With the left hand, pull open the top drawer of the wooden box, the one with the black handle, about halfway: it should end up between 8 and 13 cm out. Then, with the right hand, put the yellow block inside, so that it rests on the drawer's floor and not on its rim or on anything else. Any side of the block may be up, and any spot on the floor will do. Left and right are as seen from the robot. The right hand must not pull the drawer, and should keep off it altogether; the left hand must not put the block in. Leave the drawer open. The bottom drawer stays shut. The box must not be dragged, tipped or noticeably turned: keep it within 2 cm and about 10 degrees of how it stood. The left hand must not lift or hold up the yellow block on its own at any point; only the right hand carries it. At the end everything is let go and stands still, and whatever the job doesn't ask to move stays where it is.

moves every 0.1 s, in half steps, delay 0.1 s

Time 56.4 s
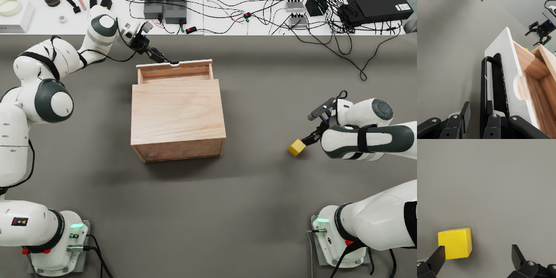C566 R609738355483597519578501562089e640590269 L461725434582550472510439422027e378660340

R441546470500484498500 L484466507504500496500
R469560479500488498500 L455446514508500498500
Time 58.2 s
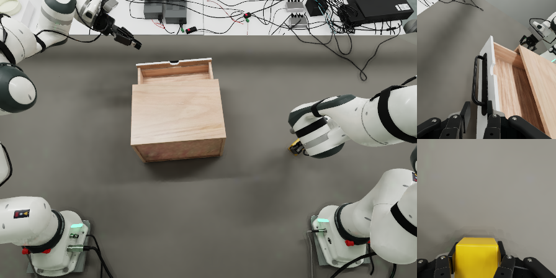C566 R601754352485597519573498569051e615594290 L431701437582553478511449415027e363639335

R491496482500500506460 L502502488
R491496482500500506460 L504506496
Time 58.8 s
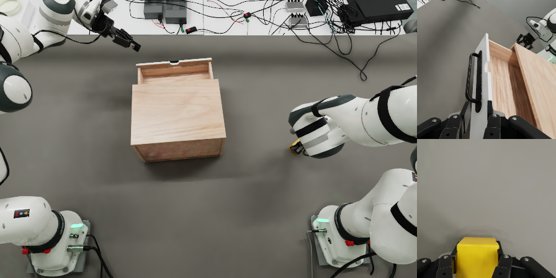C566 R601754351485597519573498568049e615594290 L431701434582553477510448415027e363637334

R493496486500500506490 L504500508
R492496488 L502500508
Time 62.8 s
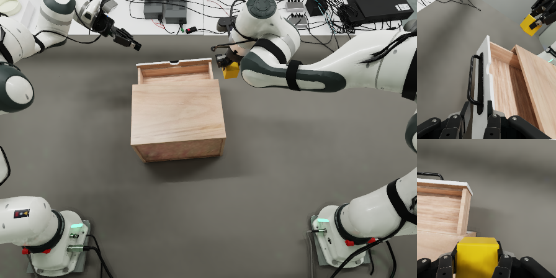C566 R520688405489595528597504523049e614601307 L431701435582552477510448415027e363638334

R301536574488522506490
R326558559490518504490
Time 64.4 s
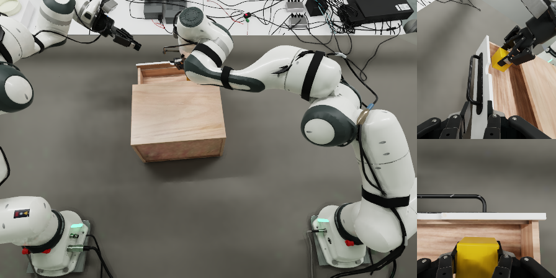C566 R485714419495597526599501514049e583641328 L431701435582552477510448415027e363638334

R484538495498506500490
R484536493
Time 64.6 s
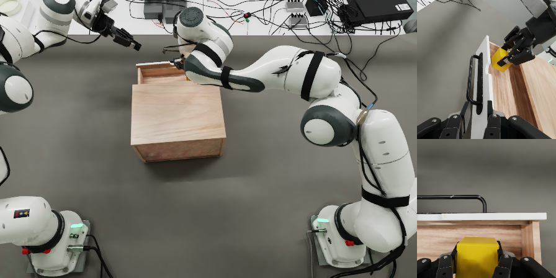C566 R485715419495597526599502513049e583641328 L431701435582552477510448415027e363638334

R488528496
R492514498
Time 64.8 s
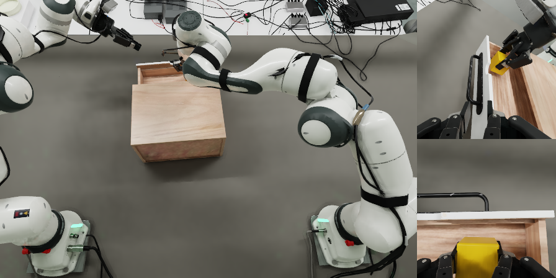C566 R484718418496597525599501512049e582644328 L431701435582552477510448415027e363638334

hold
R504492500
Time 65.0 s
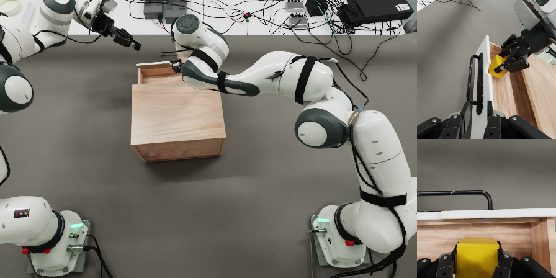C566 R483720418495597525599502512049e581646328 L431701435582552477510448415027e363638334

R506490498
R506492496
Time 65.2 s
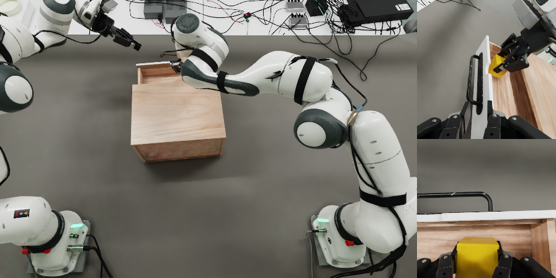C566 R483720419495597525599502511049e581646328 L431701435582552477510448415027e363638334

R504496494
R504498492
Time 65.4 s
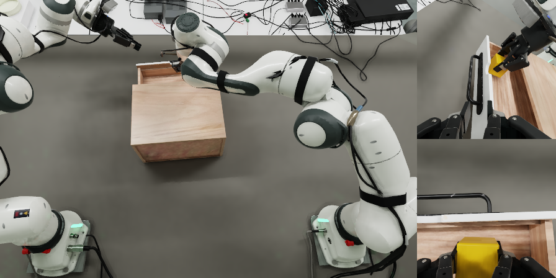C566 R483719419496597525599502511049e581646328 L431701435582552477510448415027e363638334

R502498494
R502498494
R504498494
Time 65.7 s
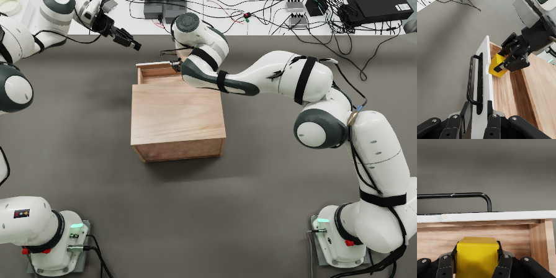C566 R483719419496597525599502511049e581646328 L431701435582552477510448415027e363638334

R504498496
R504498496
R504500498
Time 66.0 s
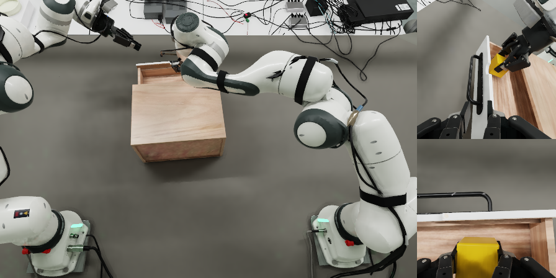C566 R483719418496597525599502511049e581646328 L431701435582552477510448415027e363638334

R504500498
R504502500
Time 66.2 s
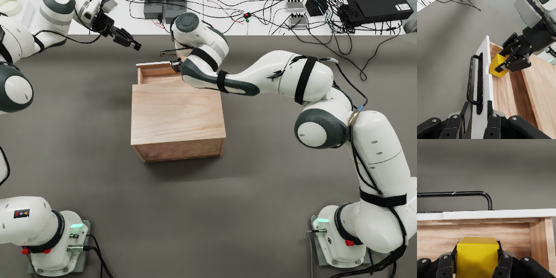C566 R483719418496597525599501511049e581645328 L431701435582552477510448415027e363638334

R504502502
R504502502
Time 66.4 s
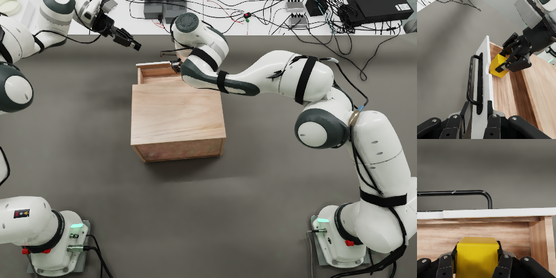C566 R483719418496597525599501512049e581645328 L431701435582552477510448415027e363638334

hold
hold
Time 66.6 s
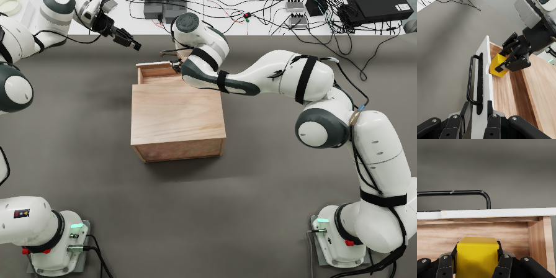C566 R483719418496597525599501511049e581645328 L431701435582552477510448415027e363638334

hold
R496498502
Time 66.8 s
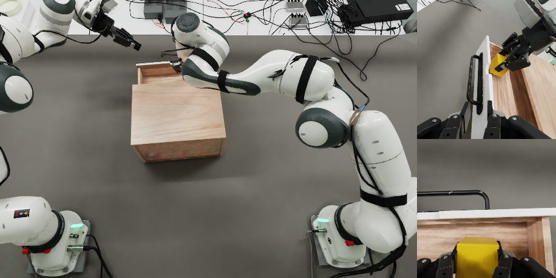C566 R484719418496597525599501512049e581645328 L431701435582552477510448415027e363638334

R496500502
R496510502
R496522502
R496530502
R496534502
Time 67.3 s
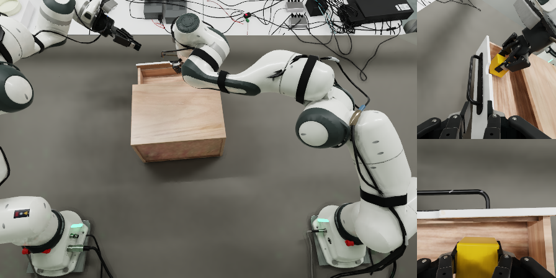C566 R484720418496597525599501512049e581645328 L431701435582552477510448415027e363638334

R496528506
R496522508
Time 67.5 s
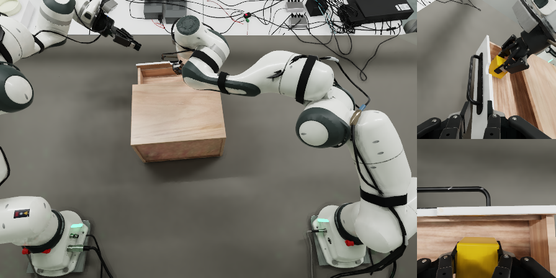C566 R484722417496597524599501513049e581645328 L431701435582552477510448415027e363638334

R496514510502504502520
R496510510502504502520
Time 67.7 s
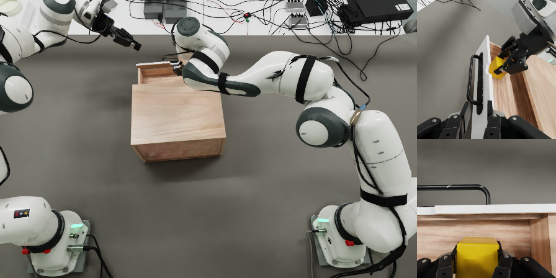C566 R484723417496597524599501513049e582645328 L431701435582552477510448415027e363638334

R496508510502504502520
R496508510502504502514
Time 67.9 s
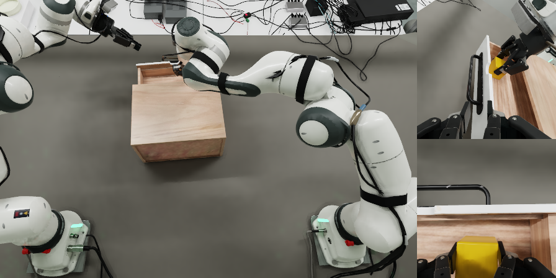C566 R484723417496597524599501513061e582645328 L431701435582552477510448415027e363638334

R496492508
R496478504
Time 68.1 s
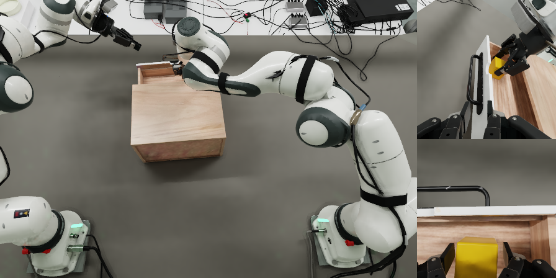C566 R484723418496597525599501513069e582645328 L431701435582552477510448415027e363638334

R496438498
R496400494
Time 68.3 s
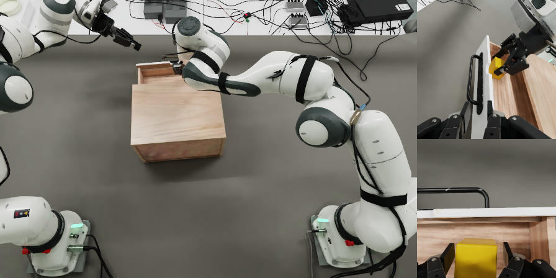C566 R484722418496597525599501512069e582645328 L431701435582552477510448415027e363638334

R514362489500502500507
R531340481498500500507
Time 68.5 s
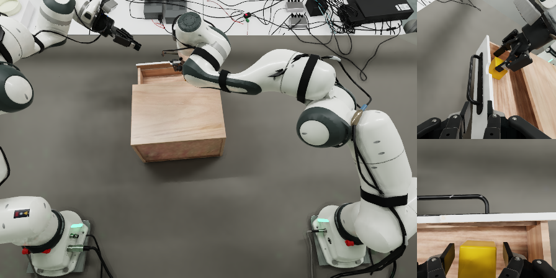C566 R484716420495596527599502512069e582643328 L431701435582552477510448415027e363638334

R553346478494500500514
R571364479492498500507
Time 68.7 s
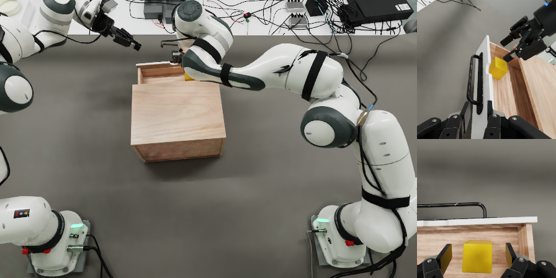C566 R485704420495596529599502510075e583639326 L431701435582552477510448415027e363638334

R573404479490498498514
R565438479490496498507
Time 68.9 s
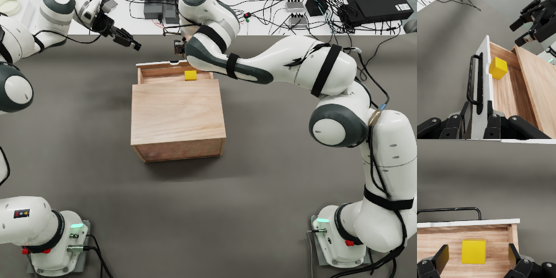C566 R489693421495595529599502510082e586633325 L431701435582552477510448415027e363638334

R541472474490496498506
R519492469490496498500
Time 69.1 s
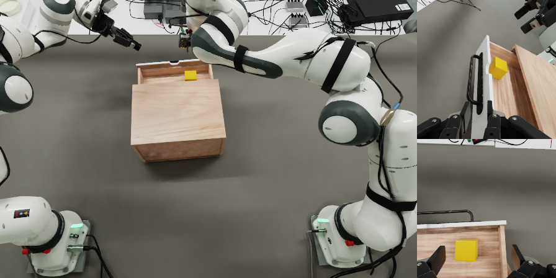C566 R494688422496595529600502509089e589629325 L431701435582552477510448415027e363638334

R507502468490496500500
R501502470490496500500
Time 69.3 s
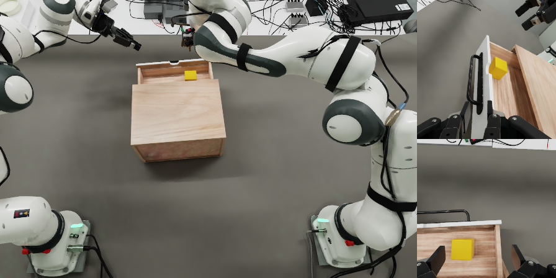C566 R496688421496596529600501510089e590627324 L431701435582552477510448415027e363638334

R501498474492496500500
R501494476492496502500
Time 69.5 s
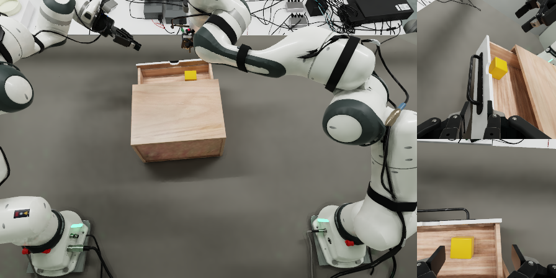C566 R496688421496596528600501510089e590627324 L431701435582552477510448415027e363638334

R503492478492496500500
R507492484
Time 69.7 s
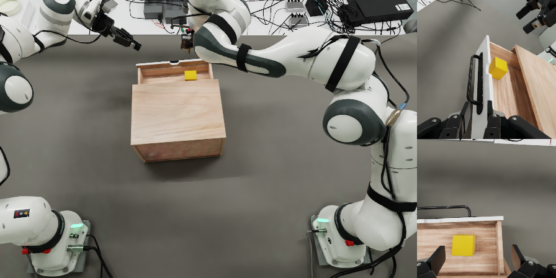C566 R495688419496596527599501511089e591627324 L431701435582552477510448415027e363638334

R506494492
hold
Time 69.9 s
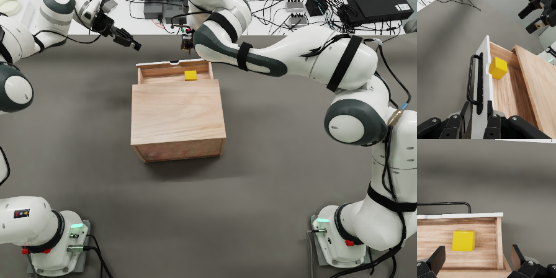C566 R496687418496597525599501511089e591626324 L431701435582552477510448415027e363638334

hold
R498506502
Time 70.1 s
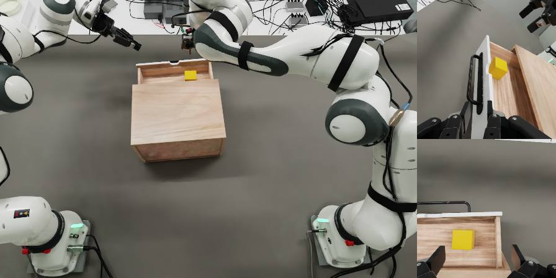C566 R496687418496597525599501512089e591626324 L431701435582552477510448415027e363638334

R498504502
R498502502
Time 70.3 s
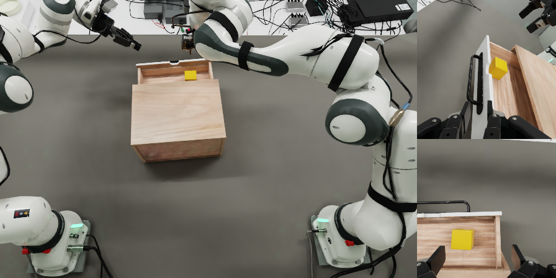C566 R496687418496597525599501512089e591626324 L431701435582552477510448415027e363638334

R496502502
R496502502
R496502502
R496502502
R496502504
R496502504
R496500504
R496500504
R496500504
R496500504
R496500502
R496500504
R496500504
R496500502
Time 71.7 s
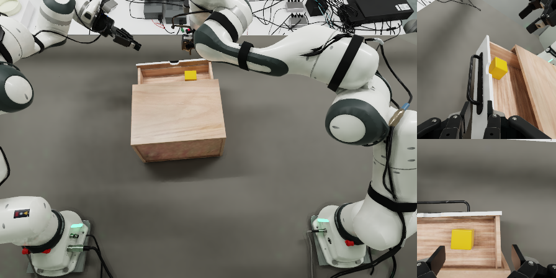C566 R496687418496597525599501512089e591626324 L431701435582552477510448415027e363638334

hold
hold
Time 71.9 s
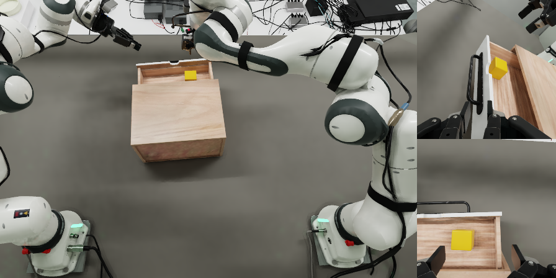C566 R496688418496597525599501512089e591626324 L431701435582552477510448415027e363638334

done
